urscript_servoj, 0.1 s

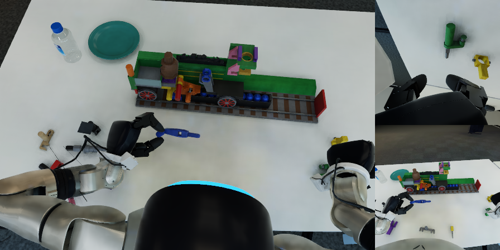R joints -18 -103 67 -36 -48 50 15, 229 -350 91, 2 -63 -78, 97 21 -15, 34, tips -16 58 133, -17 99 130, -51 38 63. L joints -18 76 -73 -26 -13 -2 68, 253 114 105, 40 -76 -52, 79 -1 62, 13, tips 3 70 124, 4 89 130, 43 37 57. Camera -4 10 699, 44 6 -90, 14 -99 0
servoj([-0.3186, -1.7905, 1.1636, -0.6317, -0.8362, 0.8733, 0.2600]) # right
rq_move(163) # right
set_thumb([-0.016, 0.058, 0.133]) # right
set_index([-0.017, 0.099, 0.130]) # right
set_middle([-0.051, 0.038, 0.063]) # right
servoj([-0.3177, 1.3199, -1.2654, -0.4617, -0.2187, -0.0383, 1.1790]) # left
rq_move(222) # left
set_thumb([0.003, 0.070, 0.124]) # left
set_index([0.004, 0.089, 0.130]) # left
set_middle([0.043, 0.037, 0.057]) # left

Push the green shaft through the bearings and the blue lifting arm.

rq_move(148) # right
set_index([-0.016, 0.099, 0.130]) # right
servoj([-0.3450, 1.2436, -1.2514, -0.3455, -0.0549, -0.1163, 1.2577]) # left
rq_move(255) # left
set_index([0.004, 0.090, 0.130]) # left
